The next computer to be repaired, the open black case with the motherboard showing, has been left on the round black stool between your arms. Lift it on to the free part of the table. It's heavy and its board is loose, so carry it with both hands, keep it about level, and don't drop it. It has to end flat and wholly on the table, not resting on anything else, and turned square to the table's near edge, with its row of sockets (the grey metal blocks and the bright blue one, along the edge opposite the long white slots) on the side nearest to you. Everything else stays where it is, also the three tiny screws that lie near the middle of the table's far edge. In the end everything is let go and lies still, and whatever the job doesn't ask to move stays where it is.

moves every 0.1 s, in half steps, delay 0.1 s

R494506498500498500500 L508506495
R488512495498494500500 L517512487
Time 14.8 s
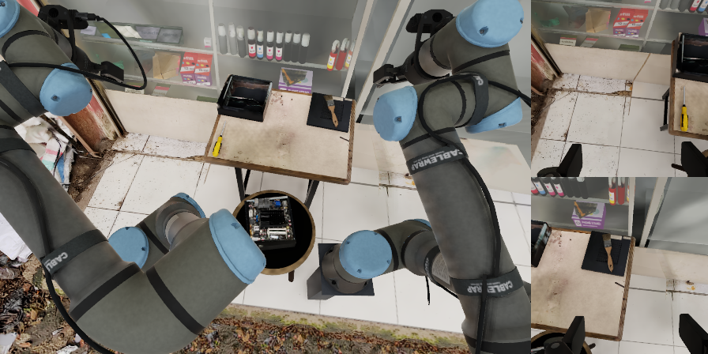C563 R580634382500587550600500499088 L397635383500587548600501499088

R484518495498492500500 L522518482498502500500
R484518495498492500500 L522518482
R484518495500492500500 L522518482
R482516495500492500500 L524518482498502500500
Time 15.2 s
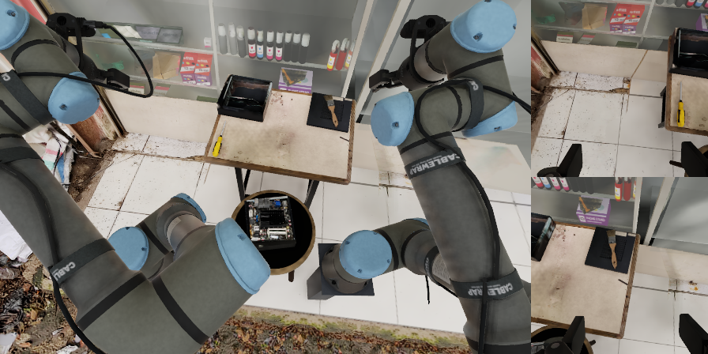C563 R577637381499587549600500503088 L400638380500588548600500498088

R482518495498492500500 L523518484
R484518495498492500500 L523518484498504500500
R484518495498490500500 L521518484
R485518493498490500500 L521516484
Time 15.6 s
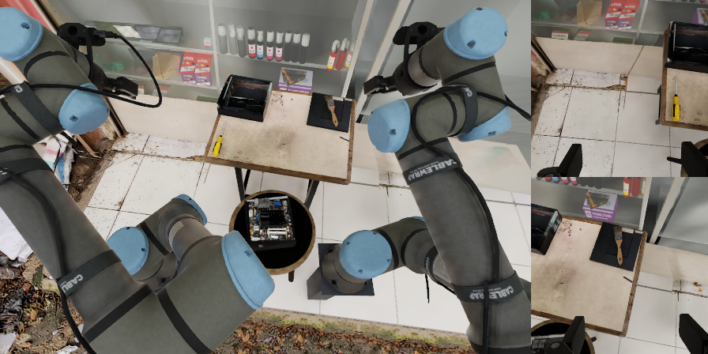C563 R574640380496588548600500508088 L404641377501588547600500497088

R483518493498490500500 L523518484498502500500
R484518495498490500500 L524518482
R484518495500490500500 L522518482498504500500
R484518495498490500500 L522518482
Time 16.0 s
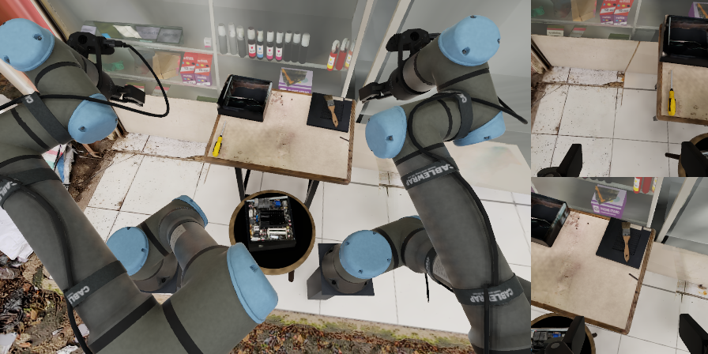C563 R572644379493588547599500514088 L408644374502589546600500495088

R483518493498490500500 L521518484498504500500
R484516495498490500500 L523518484
R484520495498490500500 L521518484498502500500
R484518495498490500500 L522518482498502500500
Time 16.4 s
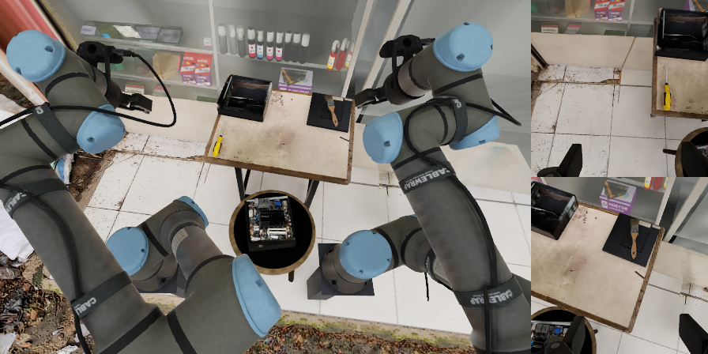C563 R569647378491589545598500520088 L412647371503589545600500493088

R482520495498490500500 L522518482
R484518495498488500500 L524520482498504500500
R484518495498488500500 L521520484498504500500
R484518495498488500500 L521520484
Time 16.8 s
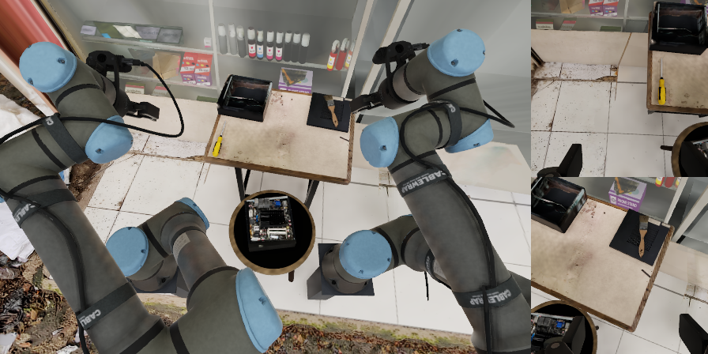C563 R566650377488589543596500526088 L416651368504590544600500492088

R484520495498490498500 L522518482496502502500
R486518495498490498500 L521516484
R486518495498488500500 L519516486498504502500
R487518493498488500500 L519518486
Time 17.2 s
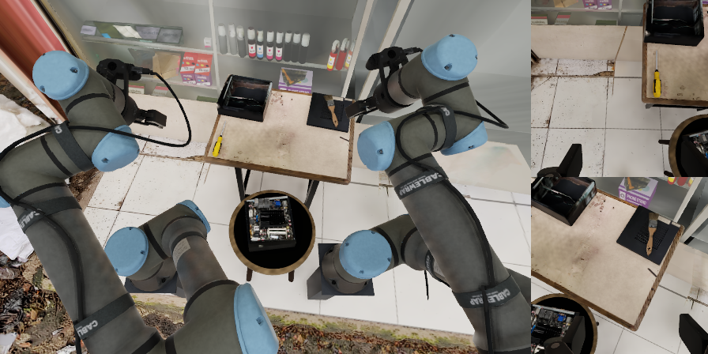C563 R563653376486590541594500533088 L420654365504591542599501490088

R484520495498486500500 L521520484498504500500
R484520495498488498500 L524520482
R484520495498486500500 L521520484496504500500
R485520493498488498500 L522520482
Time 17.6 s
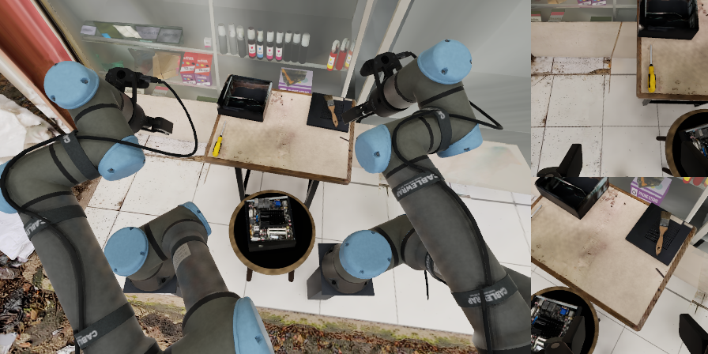C563 R561657375483590539592500540088 L424657362505591541599501488088

R484518495498486500500 L519518484498504500500
R484520495498488498500 L522520482498504500500
R484520495498486500500 L521520484
R484522495498486498500 L521522484496504502500
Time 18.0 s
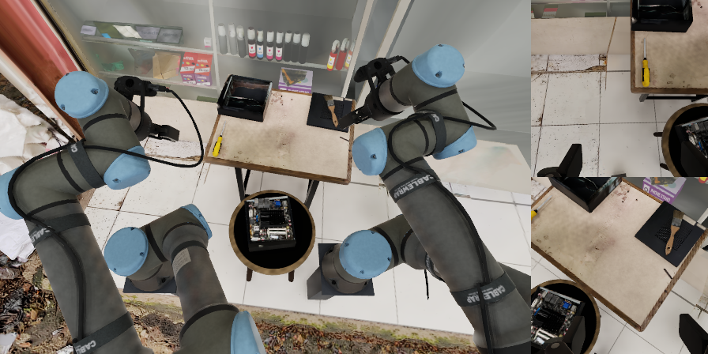C563 R558660374480591536588500547088 L428661359506591540599500485088

R484520495498484500500 L519520484
R486522495496486498500 L521520484498504502500
R484522495496486498500 L521520484498504500500
R490516495498490498500 L515514489
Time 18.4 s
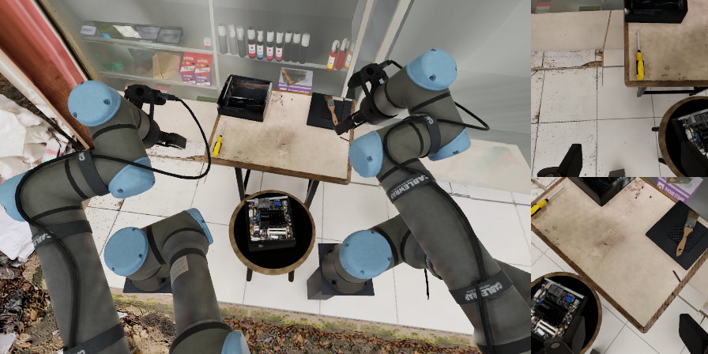C563 R555664373478592533583500555088 L431665356506592538599501483088

R488516495498488500500 L515514489498502500500
R488518495498488500500 L517516485498502500500
R484522495498484498500 L521520484498504500500
R486522495498484498500 L519520484498504500500
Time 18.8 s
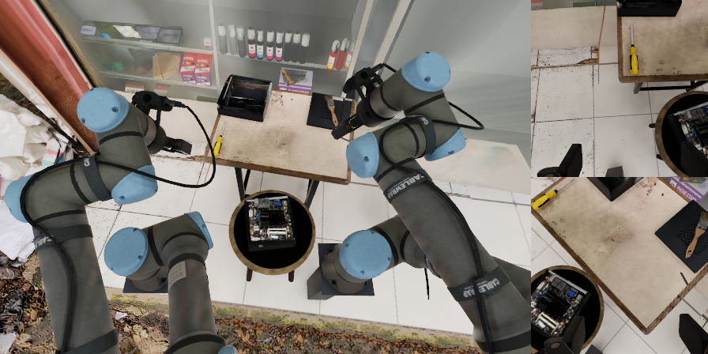C563 R553667372476592530579500561088 L435668353507593537598500481088

R484522495498484498500 L519522484496504502500
R486520495496486498500 L519520486
R486520495498486498500 L519520486498504502500
R486520495498484498500 L519520486498504500500
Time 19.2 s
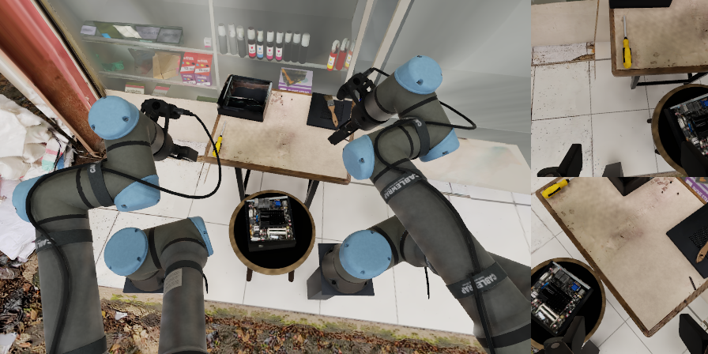C563 R551671371475593527573500569088 L438671350507593535598501479088

R484522495498484498500 L519520484496506500500
R484524495496484498500 L519520486
R484524495496484498500 L519522486498504502500
R488518495498486498500 L515518487498504502500
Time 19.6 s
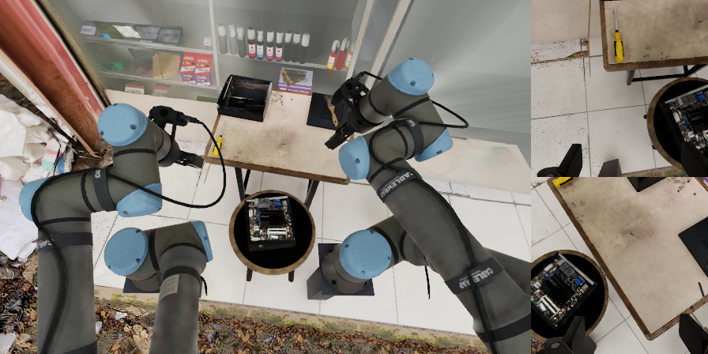C563 R548675370474594523566500575088 L442675348508594533597500476088

R488518495498486498500 L515518487
R488520495498484498500 L515518487496504500500
R486524495498482498500 L519524486
R486522495498482498500 L519522486496506500500
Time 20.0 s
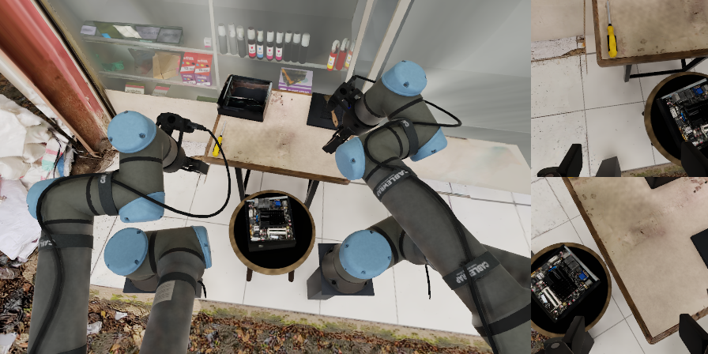C563 R546678369473594519558500581088 L445678345508595532596500474088

R484522495498484498500 L521524486
R488516495498488498500 L515516489
R488518495498488498500 L513516489498502502500
R490518495498486498500 L513518489496504502500
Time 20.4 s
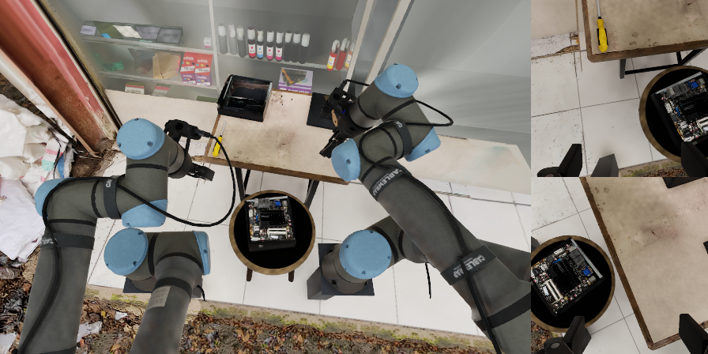C563 R544682368472595516551500586088 L448682343509595530596500471088

R486524495498482496500 L519524486496506502500
R486524495498482496500 L519524486496506502500
R486524495498482496500 L519522486
R486524495498482498500 L519522486496504502500
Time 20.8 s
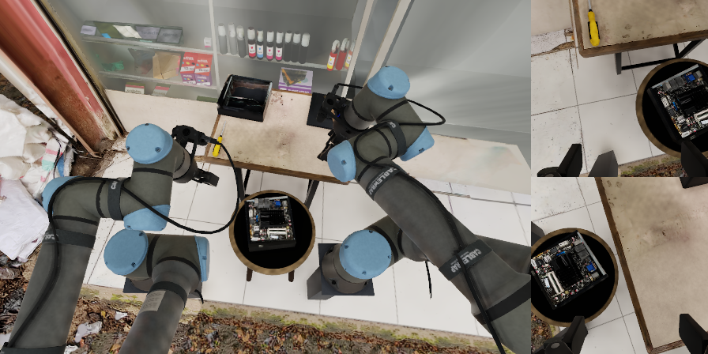C563 R542685367473596512542500591088 L451686340509596528595500468088

R486524495500480498500 L519524486
R486524495500480498500 L517524485496506502500
R487524493498480496500 L517524485498506500500
R486522495498482496500 L517522487496506502500
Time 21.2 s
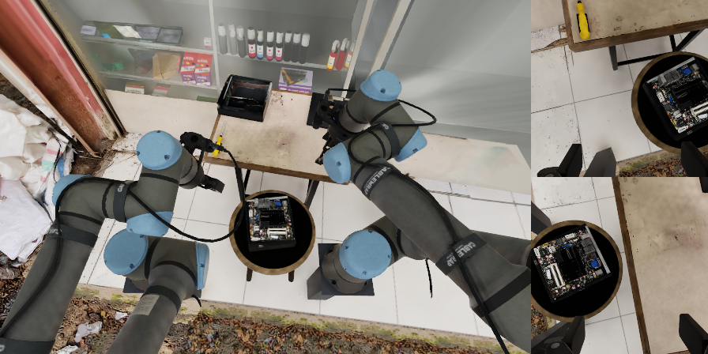C563 R540690366473596509530500595088 L455690337509596526594500466088

R488524495498482496500 L517524487
R488524495500482496500 L517524487496504502500
R489526493498482496500 L517524485498504500500
R486526495498482496500 L519524486496506502500
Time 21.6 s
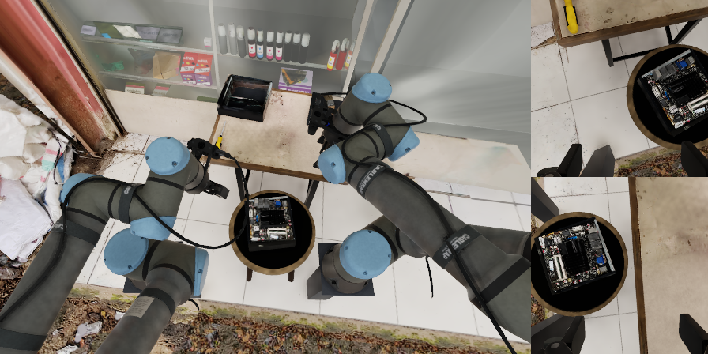C563 R538694365475597505520500598088 L458694335509597523593500463088

R490522495498484498500 L517522487
R488522495500482498500 L515524487496506502500
R488524495500482498500 L515524487
R486526495500480496500 L517526485496506502500
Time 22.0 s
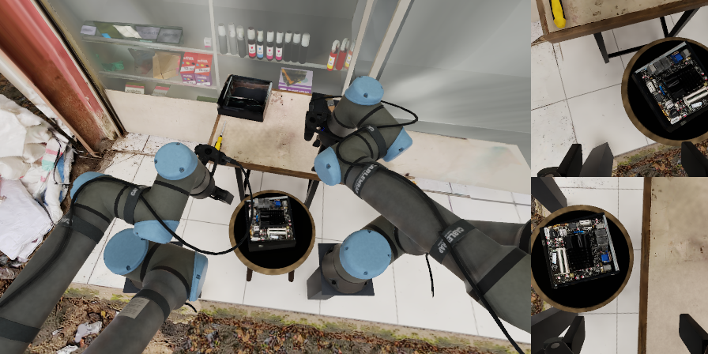C563 R536698364476597502509500600088 L461698333509597521592500460088

R488526495500480496500 L519524488
R490522495500482496500 L515522489496504502500
R490524495500484496500 L515522489498504502500
R488524495500484496500 L515524487496506502500
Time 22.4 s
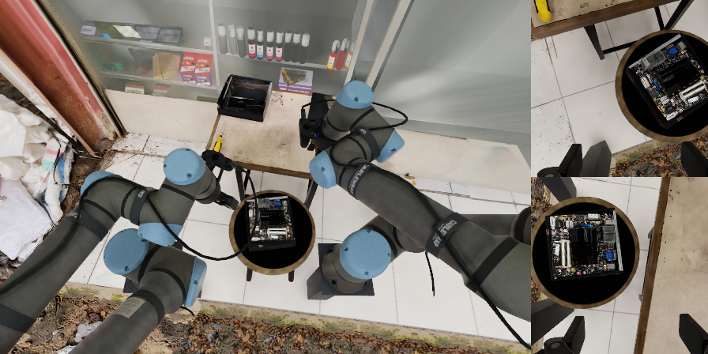C563 R534702363478598499497500600088 L464702330509598519591500458088

R488526495500480496500 L517526485498506502500
R488526497498480496500 L515526487496506502500
R490522497498482496500 L515522489
R490524495500484496500 L513522489496504502500
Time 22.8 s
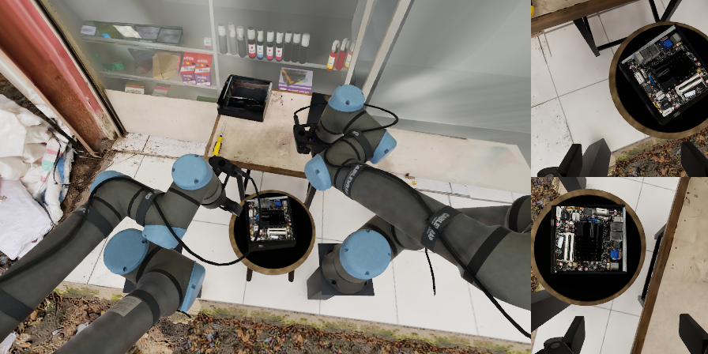C563 R532707363481598497486501599088 L467707328509598517589500454088

R490524495502482498500 L515524487
R490528495502480496500 L515528487498506502500
R488528497500480496500 L515528487498506502500
R490524495500484496500 L513524489496506502500
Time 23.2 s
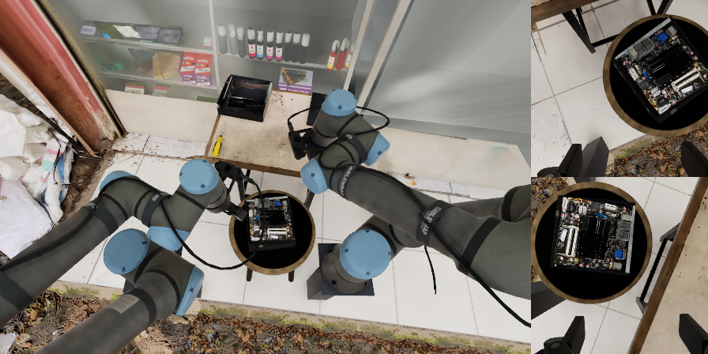C563 R530711362483598496475500597088 L469711326508598515588500452088

R490524495500484498500 L513524489
R490524495500482498500 L515524489498504502500
R490528497500480496500 L515528487498504502500
R490528497500482496500 L515528487496506502500
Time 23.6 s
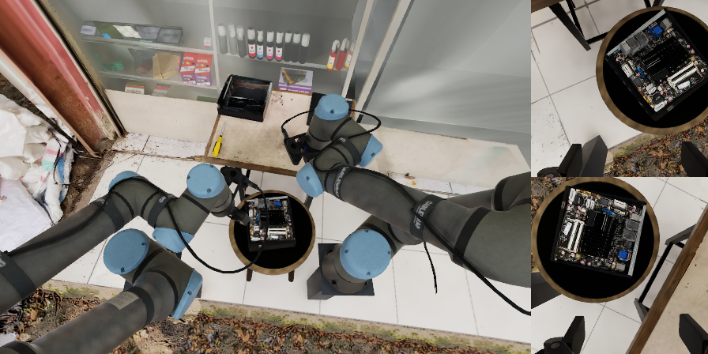C563 R528715361486599494464501593088 L472715324508599513586500449088

R492526495502484496500 L513526489
R490526495502484496500 L515526489496504502500
R490528495502482496500 L513526489498504502500
R490530497500482496500 L513528489498506504500
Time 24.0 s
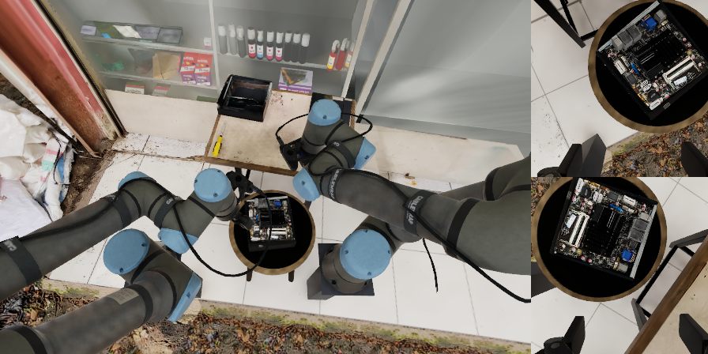C563 R527720360489599494455500589088 L474720322507599511585500447088

R490530497500482498500 L513528489498506502500
R490528497502482498500 L513528489496504502500
R492528495502482498500 L513528489496504502500
R492528495502482496500 L513530489
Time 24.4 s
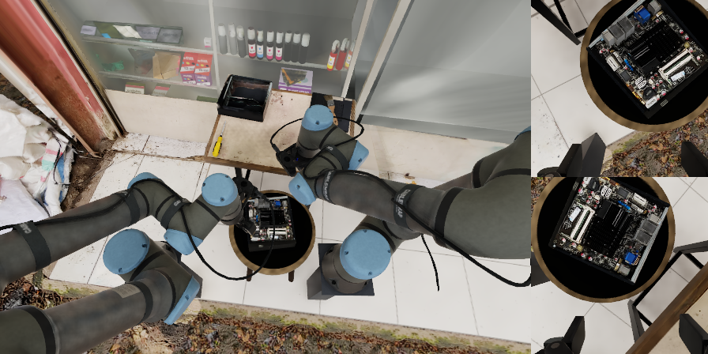C563 R525725360491599493445500584088 L477725320506599509583500444088

R492530495502482496500 L513530489498506502500
R490530497502482496500 L513530489
R492530497502484498500 L513528489498506502500
R492524497500488498500 L511524491
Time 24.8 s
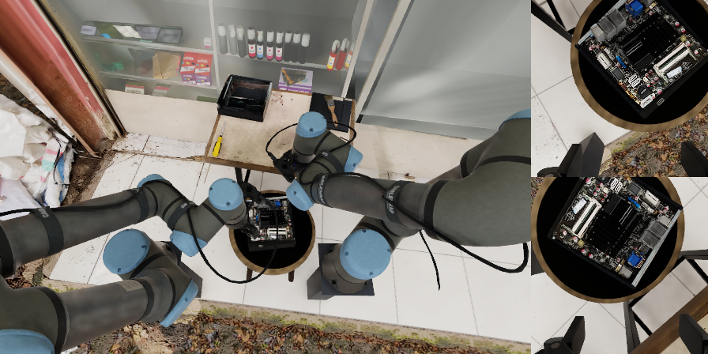C563 R524731359493600494436500577088 L479730318506600508581500442088

R494524496500488498500 L509524493498504502500
R494526498500488498500 L509526493
R492530497502486498500 L511530491498504502500
R492532497502486498500 L511530491498504502500
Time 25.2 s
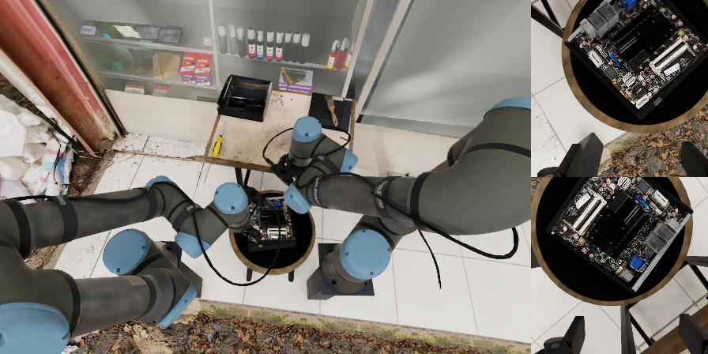C563 R522735359495600494431501572088 L481735316505600506580500440088

R492530495502484498500 L511530491
R494530498502484498500 L511528493498504502500
R494522498502488498500 L507522493
R496520498 L506520495
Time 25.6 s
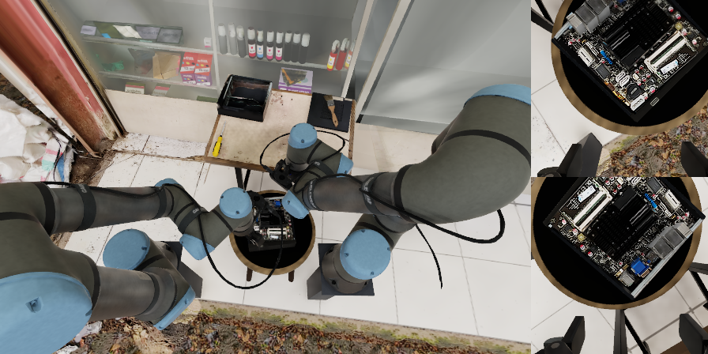C563 R521740358496600495424500565088 L483740315504600505579500438088

R496520498 L506520495
R496522498 L506522495
R496522498 L506520495
R496518498 L504518496
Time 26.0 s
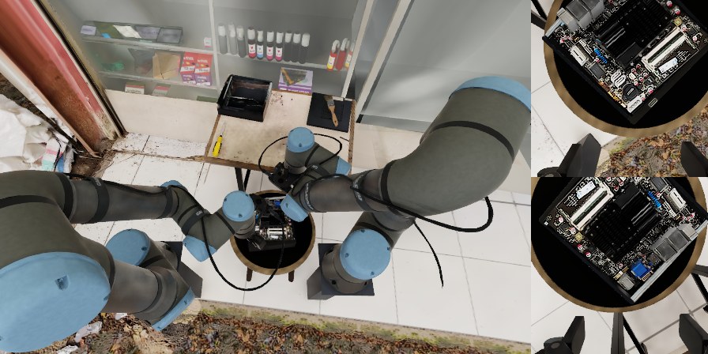C563 R520744358497600495423500564088 L484743314504600505578500438088

R498518498 L504516496
R496514500 L502514496
R498514498500498498500 L504514496
R496512500 L504512496
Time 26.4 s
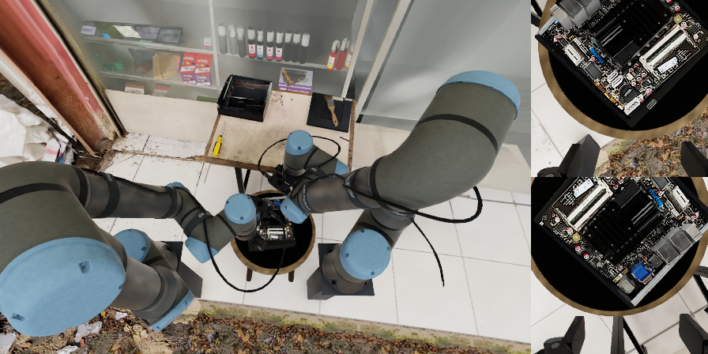C563 R520747358497600495423500564088 L485746313504600505578500438088

R498512500 L504512498
R498510500 L502510498
R498508498 L502508498
R498508498 L500508498
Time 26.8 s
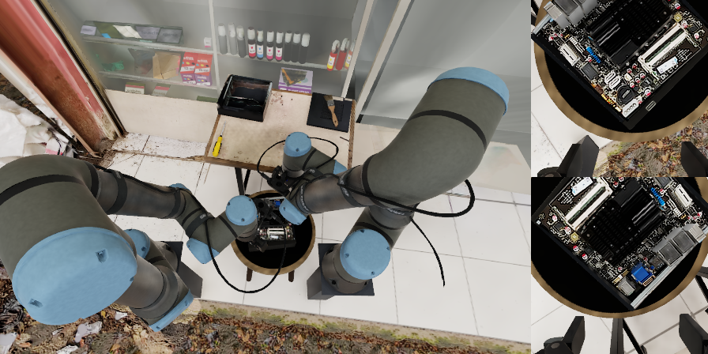C563 R520749358497600496423501563088 L485748313504600505578500438088

R498508498 L502506498
R500508500 L502508500
R500506500 L502506498
R500506500 L502506500
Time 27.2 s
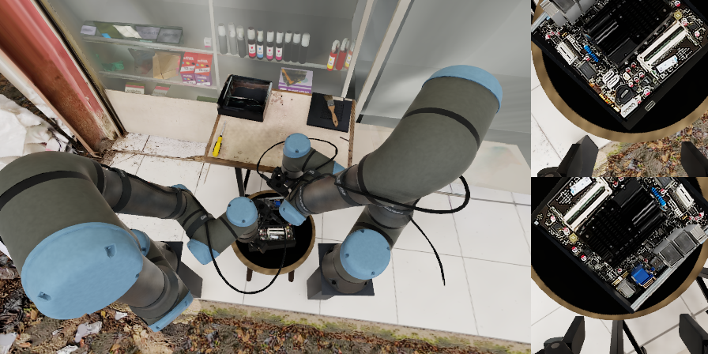C563 R519750358497600496423501563088 L485749313504600505578500438088

R498506500 L502504498
R498506500 L500506500
R498506498500498500500 L500506498
R500506498 L500506500
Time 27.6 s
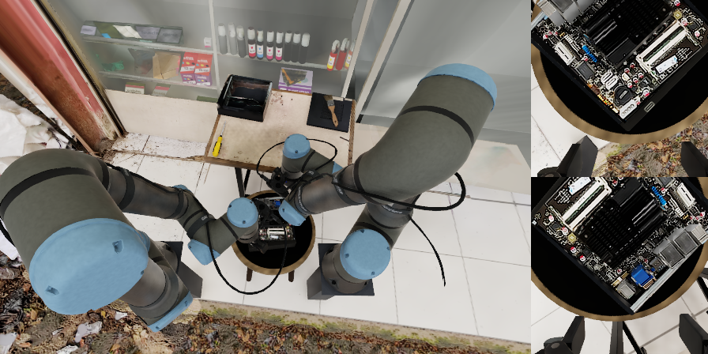C563 R519751358497600496423501563088 L486750313504600505578500438088

R500506498 L502506498
R500506500 L502506498
R498506500 L502506498
R498506500 L502504500
